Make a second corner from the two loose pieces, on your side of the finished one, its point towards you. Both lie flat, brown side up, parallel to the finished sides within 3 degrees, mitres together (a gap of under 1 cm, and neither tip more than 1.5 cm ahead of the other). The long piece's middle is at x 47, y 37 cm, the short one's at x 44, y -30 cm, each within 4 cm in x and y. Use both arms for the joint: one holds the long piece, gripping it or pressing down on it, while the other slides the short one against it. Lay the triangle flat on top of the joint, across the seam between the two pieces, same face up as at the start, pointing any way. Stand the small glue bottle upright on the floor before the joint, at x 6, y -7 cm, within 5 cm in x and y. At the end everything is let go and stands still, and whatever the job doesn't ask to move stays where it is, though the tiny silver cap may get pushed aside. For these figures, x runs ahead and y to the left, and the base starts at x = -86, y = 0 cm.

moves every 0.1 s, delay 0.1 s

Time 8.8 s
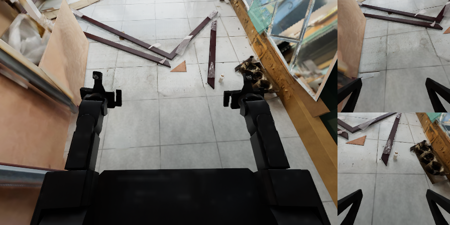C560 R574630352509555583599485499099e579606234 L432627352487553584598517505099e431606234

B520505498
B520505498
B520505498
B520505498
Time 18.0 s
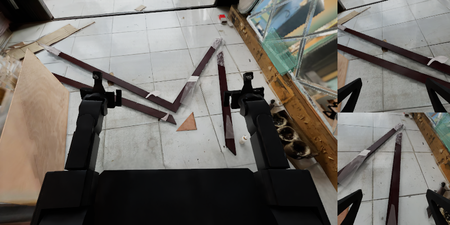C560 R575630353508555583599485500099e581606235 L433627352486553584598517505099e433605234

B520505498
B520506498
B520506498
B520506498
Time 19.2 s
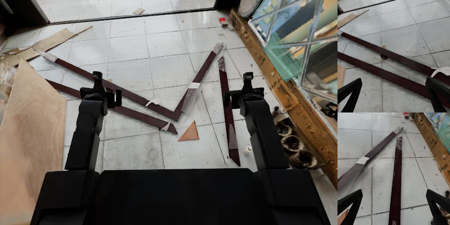C560 R572632352508555583599485500099e578609235 L431630351486553584598517506099e430608234

B516512483
B516512482
B516512482
B516512482
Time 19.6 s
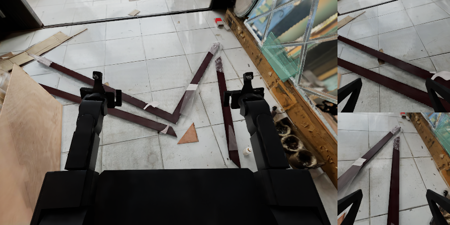C560 R577631354509555583599485499099e582607237 L435628354487553584598517505099e434607237

B516512482
B516513482
B516513482
B515513482
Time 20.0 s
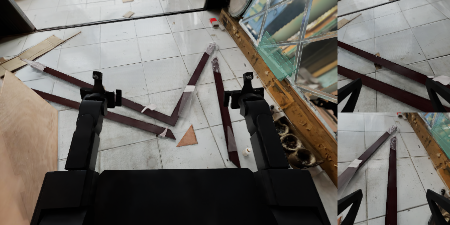C560 R577629351510555583599485498099e580605233 L435627353488553584598517504099e432605235

B515512482
B515512482
B515512482
B512510487
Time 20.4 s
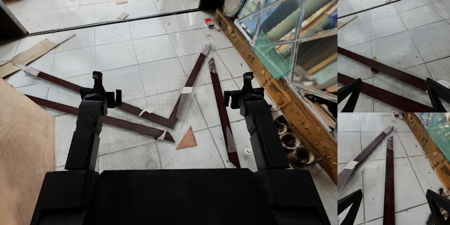C559 R574629353508555583599485500099e580605236 L432626352486553584598517506099e432605234

B508507492
B504504496
hold
hold
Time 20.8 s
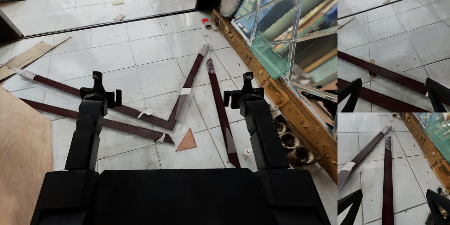C560 R571629352509555583599485499099e576605234 L430627352487553584598517505099e428605234

hold
R500501500e500501500 L500501500e500501500
R500502500e500502500 L500502500e500502500
R500503500e500503500 L500503500e500503500
R500504500e500504500 L500504500e500504500
R501505499e501505500 L500506500e499505500
R501507499e501506500 L500507499e499506500
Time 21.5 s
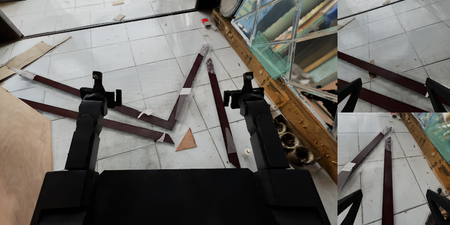C560 R571629352509554584599485499099e576606234 L430627352487552584598517505099e428605234

R500506500e500507500 L500507500e500507500
R500506500e500507500 L500508499e500507500
R500507500e501507500 L499508499e499507500
R500507500e500508500 L500507500e499507500
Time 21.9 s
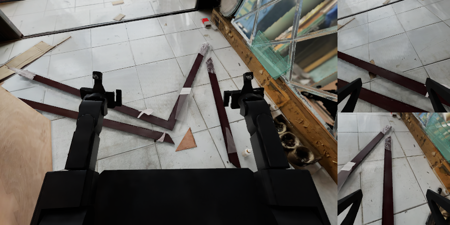C560 R571629352509554584599485499099e576606234 L430627352487553584598517505099e428605234

R500507499e500507500 L500507500e500507501
R501506500e500507500 L500506500e500507500
R500505500e500506500 L500506500e500506500
R500506500e501506500 L500506500e499506500
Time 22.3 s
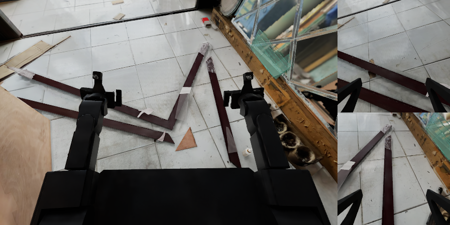C560 R577630358508554584599485500099e582606240 L435627357487553584598517505099e434606240

R501507499e501507500 L500507500e499507500
R501507500e500508500 L500507500e500508500
R500507500e500507500 L500507499e500507500
R500506500e500507500 L499506500e499507500
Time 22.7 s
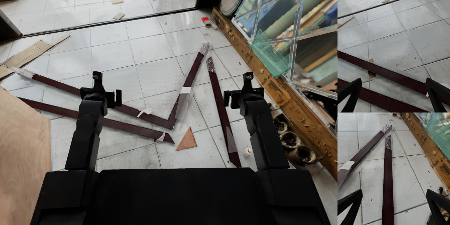C560 R577630358509554584599485500099e582606240 L435628357486553584598517505099e434606240

R500506499e500506500 L500506500e500506500
R500505500e501505500 L500504500e500505500
R500505500e500505500 L500505499e499505500
R500505499e500505500 L500505499e499505500
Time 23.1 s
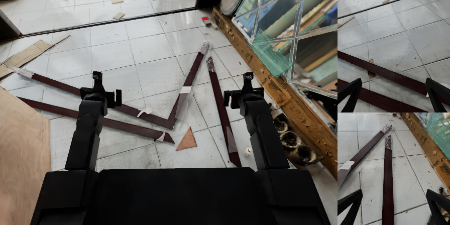C560 R574628349509554584599485499099e579604231 L433625349487552584598517505099e431604231

R500505499e501505500 L500505500e499505500
R500504500e501505500 L499504500e499505501
R500504500 L500504499
R501503500 L500502500
R501502500
